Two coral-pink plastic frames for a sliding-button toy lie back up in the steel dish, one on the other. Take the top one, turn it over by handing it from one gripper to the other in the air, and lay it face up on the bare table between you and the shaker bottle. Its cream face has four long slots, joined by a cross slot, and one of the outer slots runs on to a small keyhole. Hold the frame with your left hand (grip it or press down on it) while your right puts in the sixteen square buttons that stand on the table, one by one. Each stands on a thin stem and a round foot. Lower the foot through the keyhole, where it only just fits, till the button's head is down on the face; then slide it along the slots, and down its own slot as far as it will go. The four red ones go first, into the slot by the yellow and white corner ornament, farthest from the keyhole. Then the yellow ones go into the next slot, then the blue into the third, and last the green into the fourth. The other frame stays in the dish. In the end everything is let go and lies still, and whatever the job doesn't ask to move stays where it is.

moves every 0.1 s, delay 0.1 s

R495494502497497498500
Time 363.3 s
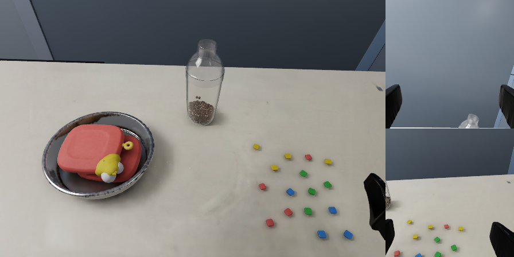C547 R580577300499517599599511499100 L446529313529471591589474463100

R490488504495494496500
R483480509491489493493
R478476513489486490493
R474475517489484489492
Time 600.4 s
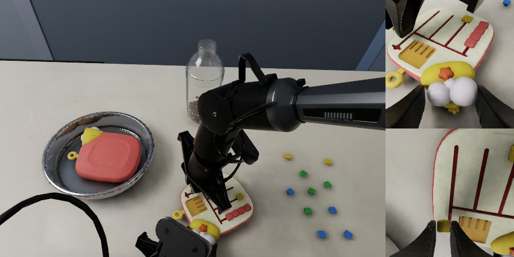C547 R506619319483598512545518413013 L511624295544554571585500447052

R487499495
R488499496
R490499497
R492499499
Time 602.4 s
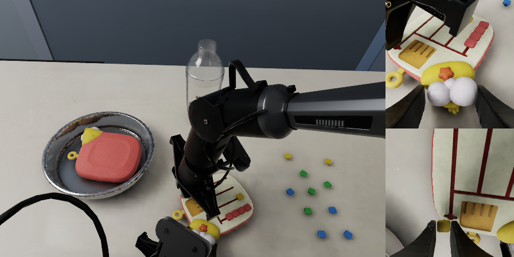C547 R502619317480597512542520411013 L511624295544554571585500447052

R506505497
R507504495
R508504494
R509503494
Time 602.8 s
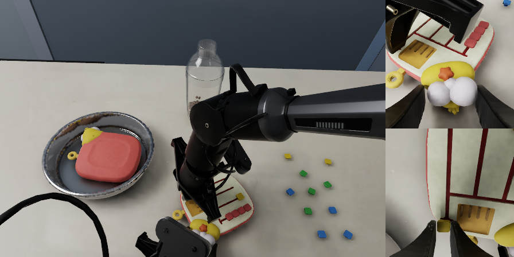C547 R503621316480597512541520411013 L511624295544554571585500447052

R510503494
R510503493
R508504494
R507505495
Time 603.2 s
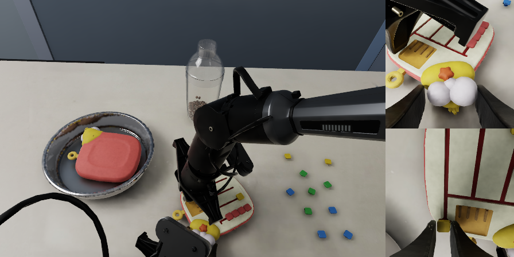C547 R503621316479597514541521411013 L511624295544554571585500447052

R506505496494499493490
R506506496489499487490
R506505497485499483490
R507505499484499482490
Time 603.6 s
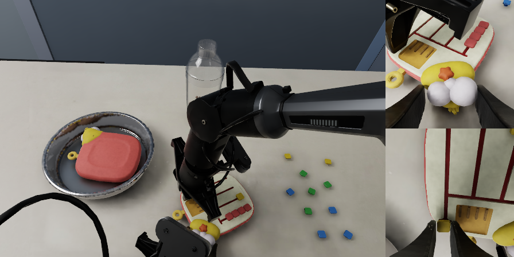C547 R503621316485599508542513410013 L511624295544554571585500447052

R509505499489499487490
R511506500494499492490
R513506500497500495490
R513506501498500496490
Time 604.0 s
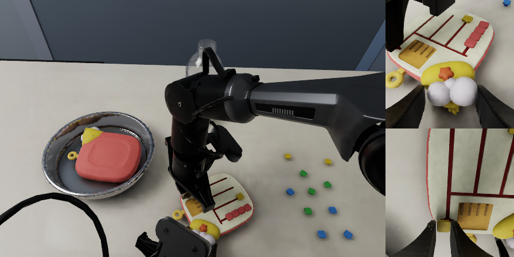C547 R502621317495600498544500410013 L511624295544554571585500447052

R513506500498500496490
R513506500498500496490
R512506500498500496490
R512506500498500496490
R512506500498500496490
R511505500498499496490
R510505500498499497490
R509505500499500497490
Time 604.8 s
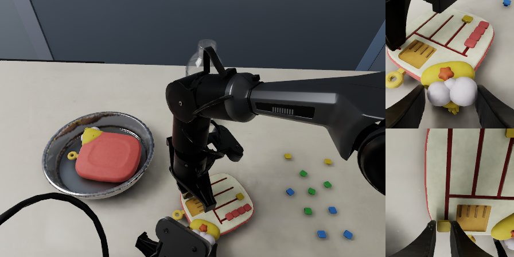C547 R504621317497600496544498410013 L511624295544554571585500447052

R506503502
R502501500
hold
R499500498
